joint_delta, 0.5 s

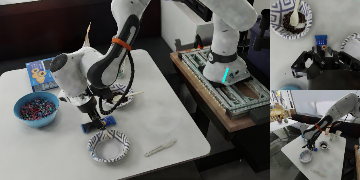R joints -5 52 20 -83 -15 113 14, 609 128 10, -34 -3 -94, -8 100 0, 63. Camera 737 934 852, -25 -73 -64, -95 32 1

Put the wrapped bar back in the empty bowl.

R498500501502502494498446
